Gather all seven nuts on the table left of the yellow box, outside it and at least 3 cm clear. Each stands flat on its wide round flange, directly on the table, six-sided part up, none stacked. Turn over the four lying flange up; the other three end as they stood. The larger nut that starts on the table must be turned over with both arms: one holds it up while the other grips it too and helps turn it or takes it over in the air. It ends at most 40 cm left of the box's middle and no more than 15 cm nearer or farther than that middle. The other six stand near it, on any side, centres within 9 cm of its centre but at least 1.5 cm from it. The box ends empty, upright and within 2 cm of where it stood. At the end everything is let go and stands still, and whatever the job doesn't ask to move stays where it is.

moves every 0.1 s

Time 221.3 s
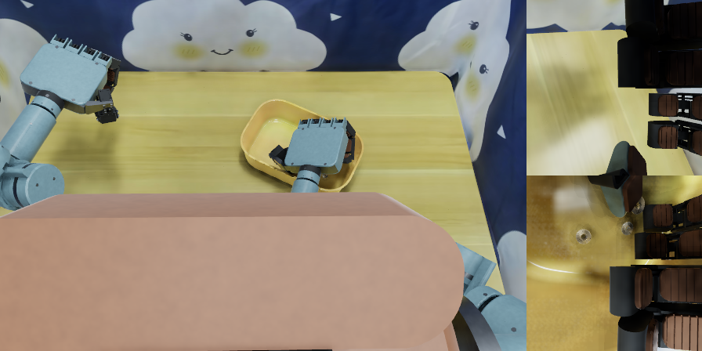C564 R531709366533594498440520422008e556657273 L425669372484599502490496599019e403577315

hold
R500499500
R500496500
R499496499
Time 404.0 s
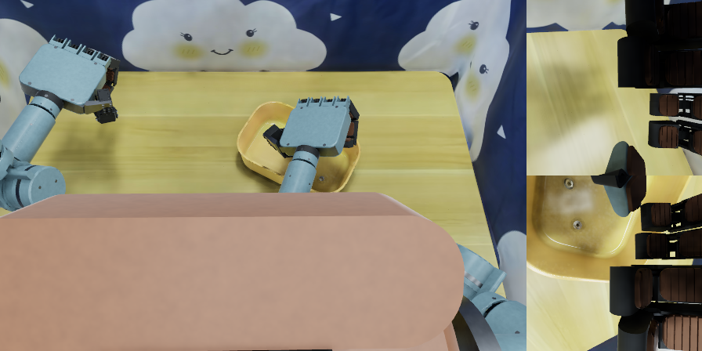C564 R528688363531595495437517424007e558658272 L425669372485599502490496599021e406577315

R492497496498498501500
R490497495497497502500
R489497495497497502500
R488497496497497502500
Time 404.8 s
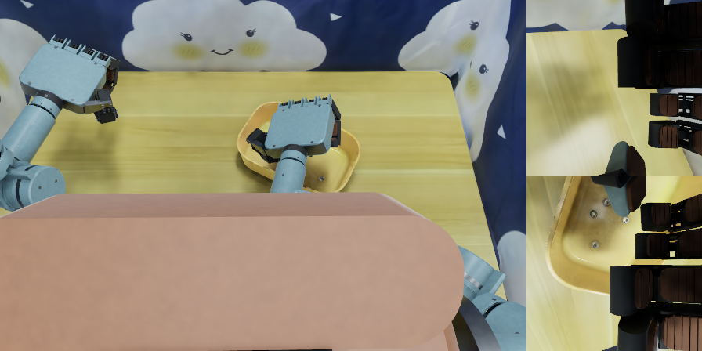C564 R518686358528595489445506416007e558658271 L425669372485599502490496599021e406577315

R488498496497496502500
R488499496497496502500
R487499497497496503500
R488500497497496502500
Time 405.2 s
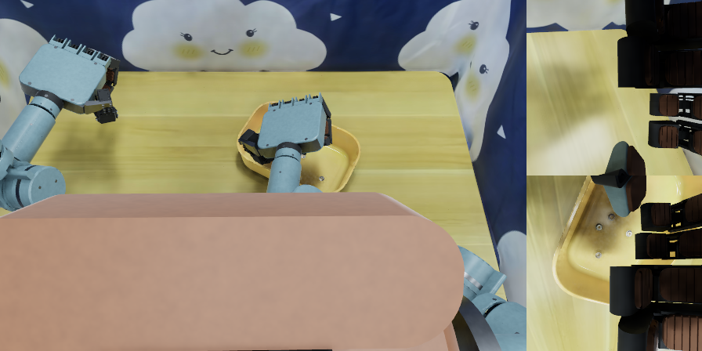C564 R514685357526596487450501413007e558658271 L425669372485599502490496599021e406577315

R488500497498495502500
R488501497498494502500e505501505
R489502497497495502500e505500507
R489502498498495502500
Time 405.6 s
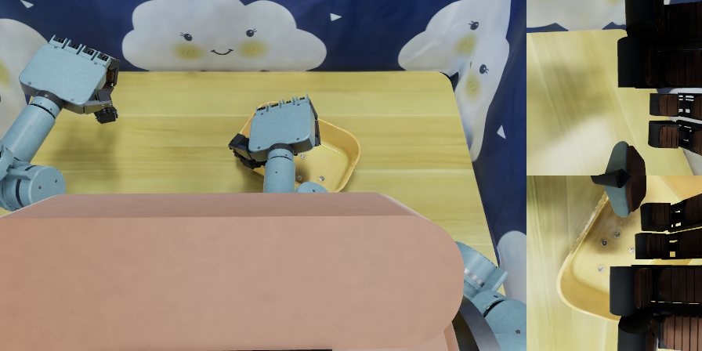C564 R507686355524596485458496409007e559658273 L425669372485599502490496599021e406577315

R488503499499494502500
R490504498499494502500
R490503498499494502500
R490503499499494501500
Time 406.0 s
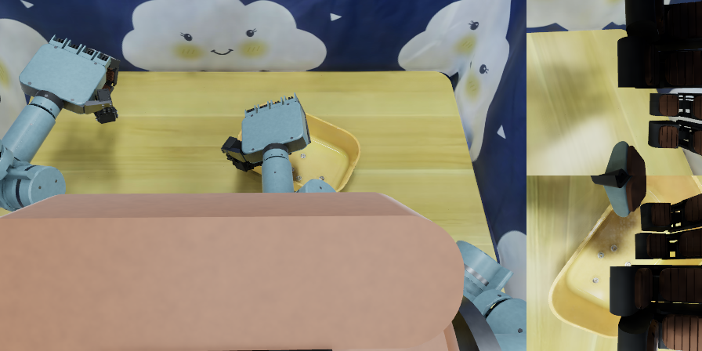C564 R502687355523596486468494406007e560659273 L425669372485599502490496599021e406577315

R491503499499494501500
R495502499500497501500
R496502499500497501500
R493503498500495501500
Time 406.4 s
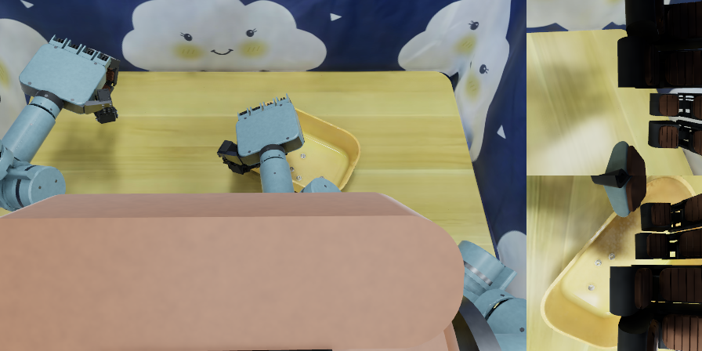C564 R500687354522597487473493404007e562659273 L425669372485599502490496599021e406577315

R495502499500497501500
R496502499500497500500e506501505
R495502498501496500500e507501506
R495501499501496500500
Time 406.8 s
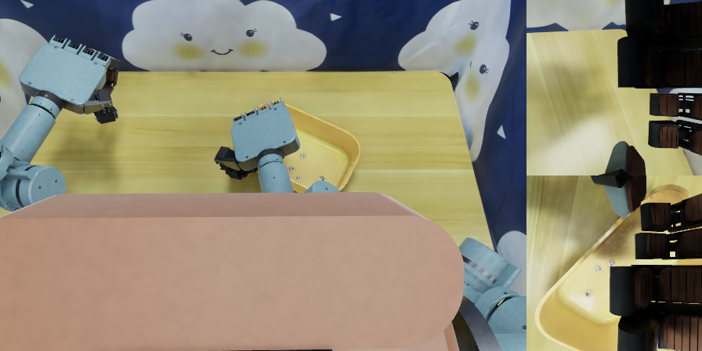C564 R497689353522597488480493402007e564660275 L425669372485599502490496599021e406577315

R495501499501496501500
R496501499501497501500
R497502499500497500500
R496502499
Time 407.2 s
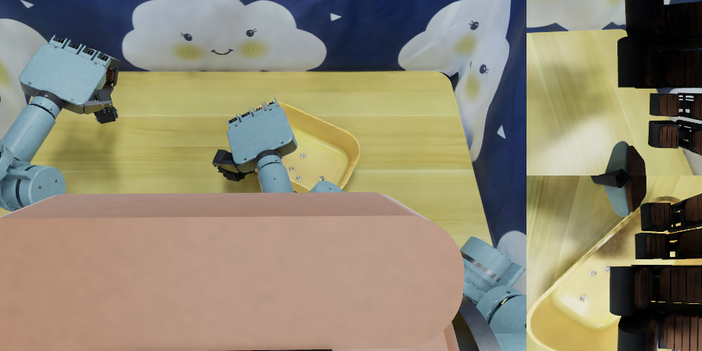C564 R496689353522597490484494401007e566661275 L425669372485599502490496599021e406577315

R497501499501498500500
R497500498501497500500
R497500499
R498501499500498500500
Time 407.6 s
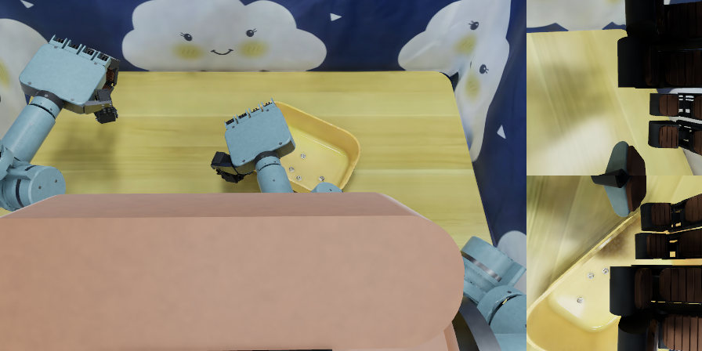C564 R494689353522597492487495401007e567661275 L425669372485599502490496599021e406577315

R498501499
R498501499500498501500
R498500499
R499500500
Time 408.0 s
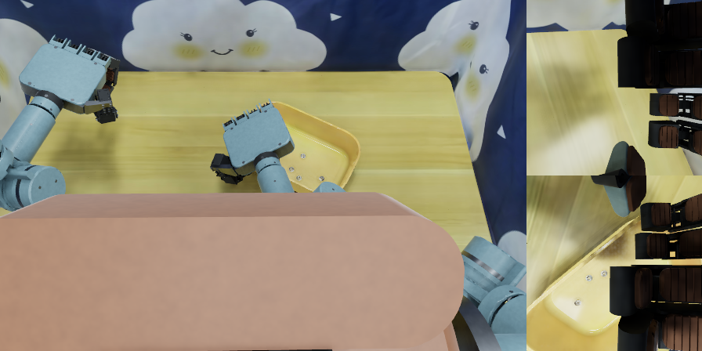C564 R494690352521597492490494401007e568661275 L425669372485599502490496599021e406577315

R498500499501499500500
R498501499
R498501499500498500500
R498500499
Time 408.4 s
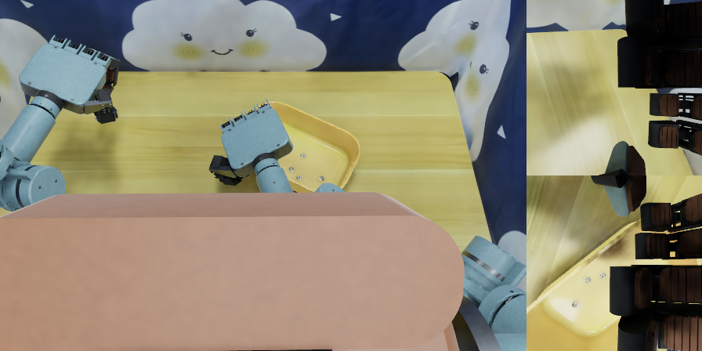C564 R493690352521598494492495400007e568661276 L425669372485599502490496599021e406577315

R498501499501498500500
R497501499
hold
hold
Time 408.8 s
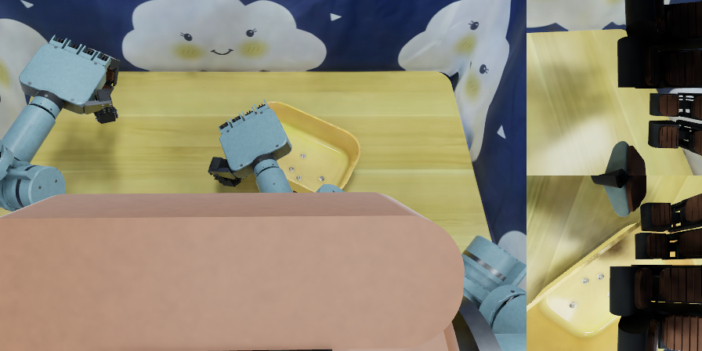C564 R492690352521598495494496400007e569661276 L425669372485599502490496599021e406577315

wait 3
R496500498501497500500
R492501496502494500500
R493501497502493500500
R493501497502493501500
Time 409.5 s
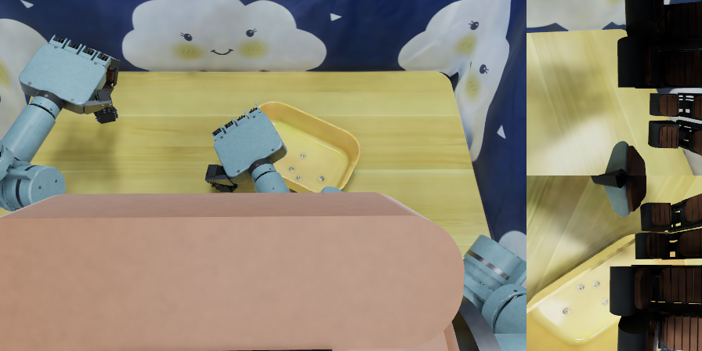C564 R489690350521598498502498400007e571662276 L425669372485599502490496599021e406577315

R492501496502494501500
R492500496502494500500
R492500496503493500500
R492500496503493500500
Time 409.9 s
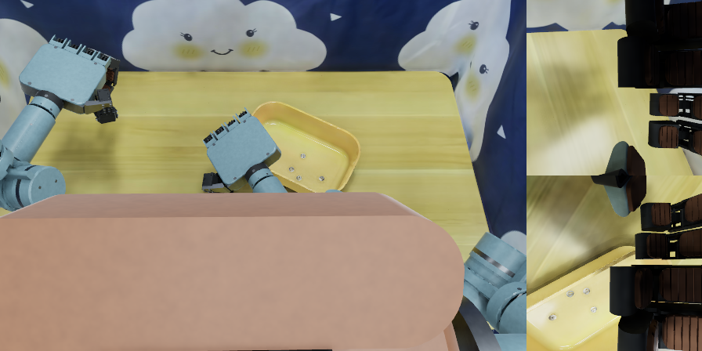C564 R485690348520598505513502401007e574663277 L425669372485599502490496599021e406577315

R492500495502493500500
R492499495503493500500e503502496
R492500496503493500500e502503494
R492502495502493500500
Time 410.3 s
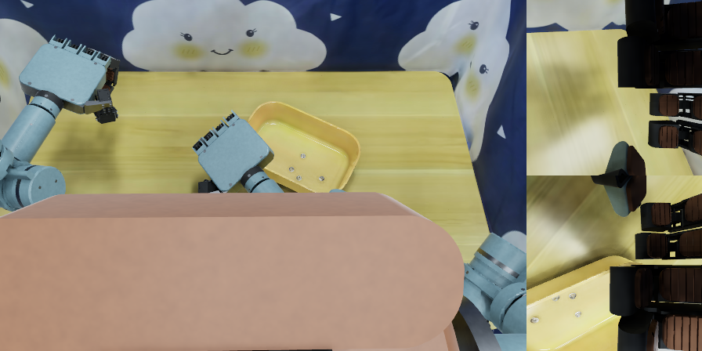C564 R481689346519597512525507403007e576663277 L425669372485599502490496599021e406577315

R492503495503494500500
R492503495503494500500
R492504495502493500500
R493505496502494500500
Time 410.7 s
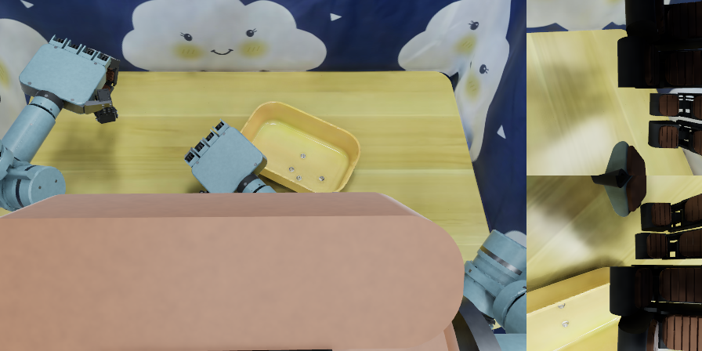C564 R477691343517597518534511407007e577663278 L425669372485599502490496599021e406577315

R494506496503495499500e499503493
R493507495503494499500e498503492
R493508495501495500500
R495507497501496500500
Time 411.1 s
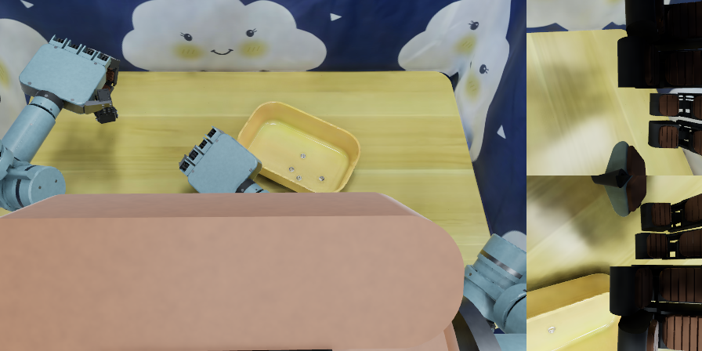C564 R475694342517596523541514410007e577664277 L425669372485599502490496599021e406577315

R495507497502496500500
R495508497502496500500
R496508497501496500500
R496507497501497499500
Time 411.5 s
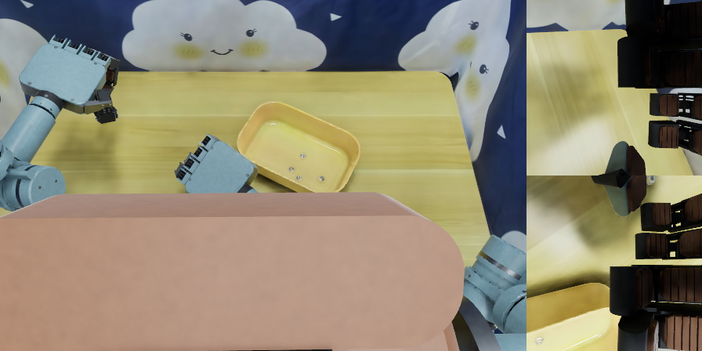C564 R473697341515595526547517413007e577664276 L425669372485599502490496599021e406577315

R497507497502497499500
R497507497501497500500
R498504499
R498503499501499500500
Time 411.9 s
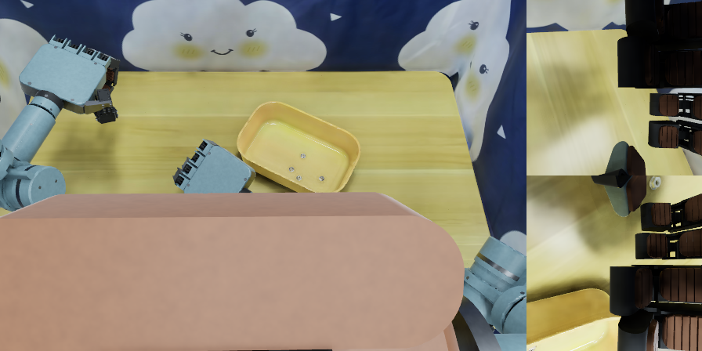C564 R472699340515595528550517415007e577664276 L425669372485599502490496599021e406577315

R498505499e496502493
R499505499
R499504499500499500500
R499505499
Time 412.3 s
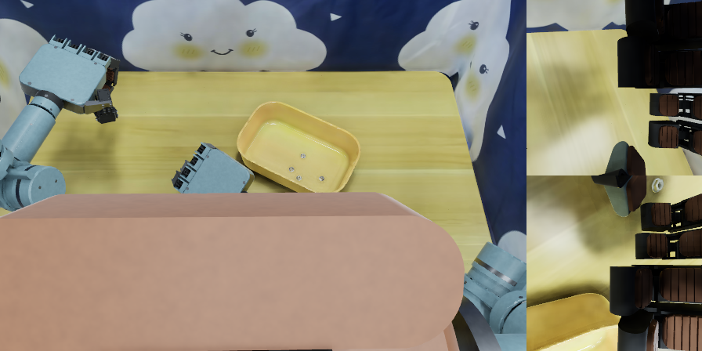C564 R471701339514595529551519416007e575664274 L425669372485599502490496599021e406577315

R500504500
R500503500
R500503500
R500504500
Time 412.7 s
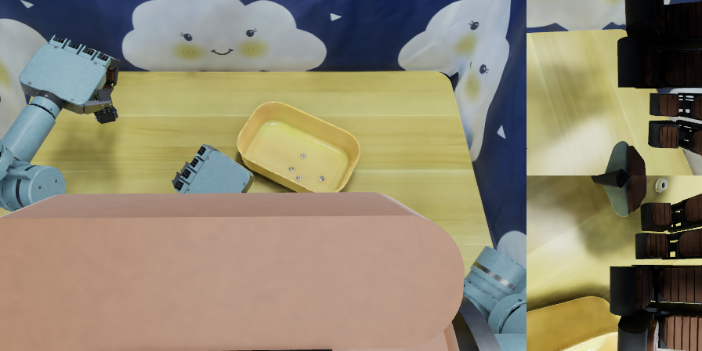C564 R471703339514595529551518416007e574665272 L425669372485599502490496599021e406577315

R500504500
R500503500
R500502499
R500502500
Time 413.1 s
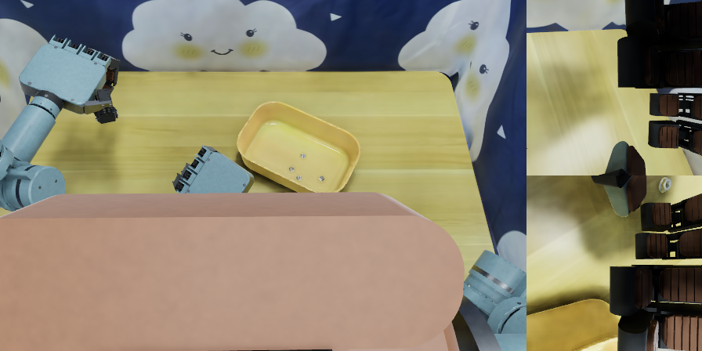C564 R471704339514595529551518416007e573665271 L425669372485599502490496599021e406577315

R500503500
R500503500
R500503500
R500502500
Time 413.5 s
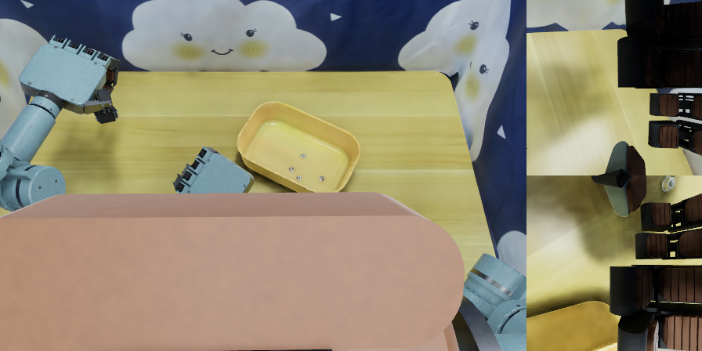C564 R471705340514595529551519416007e573665270 L425669372485599502490496599021e406577315

R500502499
R500502500
R500502500
R499502500
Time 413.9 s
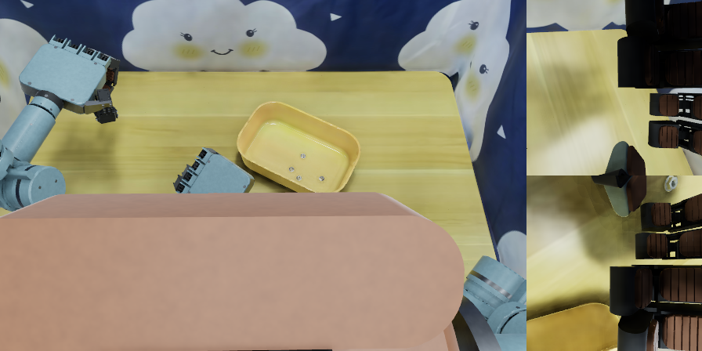C564 R471706340514595529551519416007e572665269 L425669372485599502490496599021e406577315

R500502500
R500502500
hold
hold
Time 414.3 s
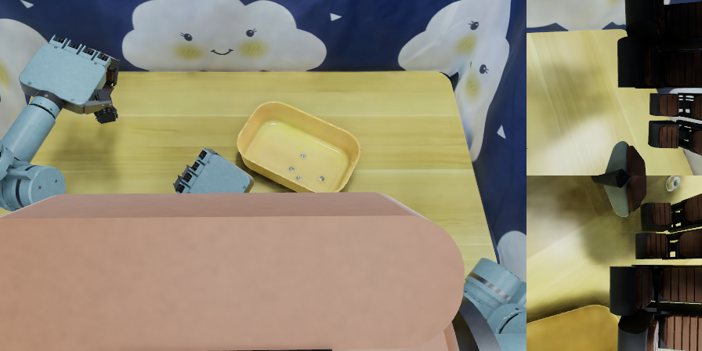C564 R471706340514595529551518416007e571665268 L425669372485599502490496599021e406577315

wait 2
R500501500
R500502500
R500502499
R500502500
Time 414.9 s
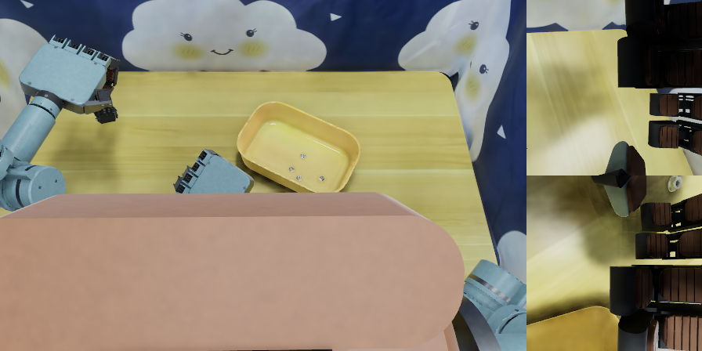C564 R471707340514595529551519416007e571665268 L425669372485599502490496599021e406577315

R500503500
R500503500
R500503500
hold
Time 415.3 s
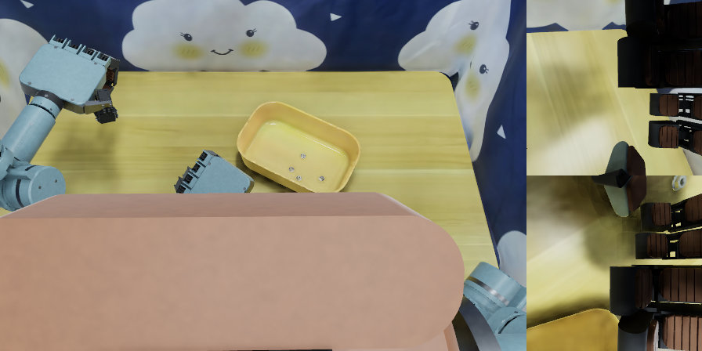C564 R471708340514595529551519416007e570665267 L425669372485599502490496599021e406577315

hold
R500502500
hold
R500501499
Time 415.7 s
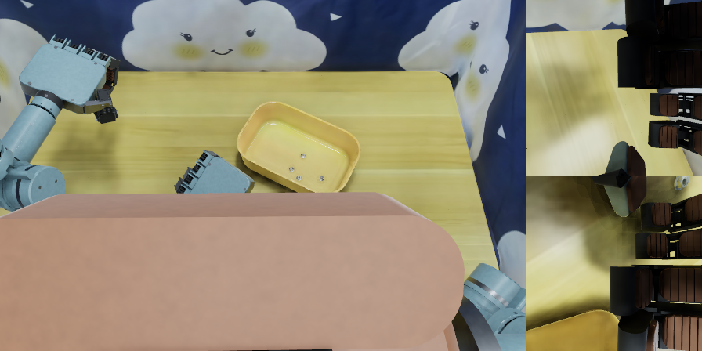C564 R471709340514595529551518416007e569665267 L425669372485599502490496599021e406577315

R500502499
hold
R500502500
R500502500
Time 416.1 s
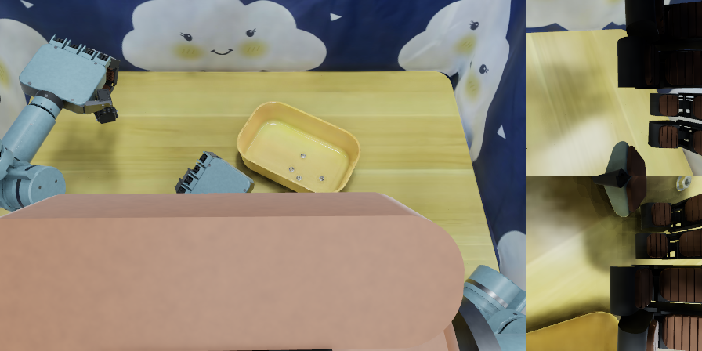C564 R471709340514595529551519416007e569665266 L425669372485599502490496599021e406577315

hold
R500502500
R500502500
R500500500
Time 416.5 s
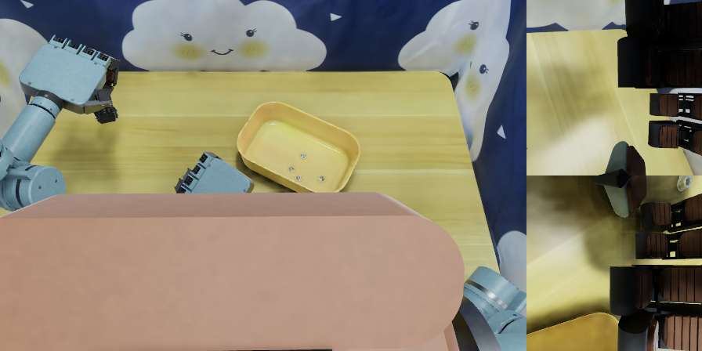C564 R471710340514595530551519416007e568664266 L425669372485599502490496599021e406577315

hold
hold
hold
R500499500500500500510
R500498500500500500510
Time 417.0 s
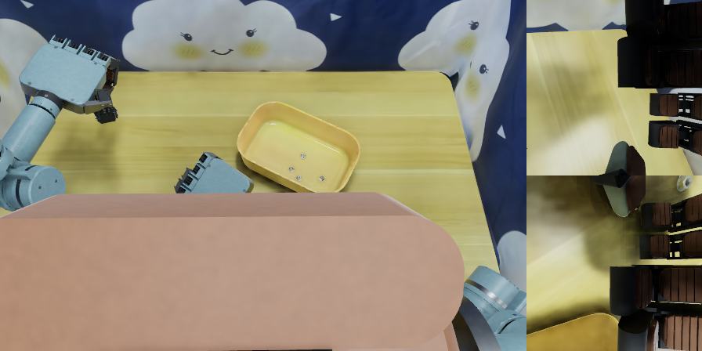C564 R471710339514595529551519416011e568665266 L425669372485599502490496599021e406577315

hold
hold
R500497500
R500495500
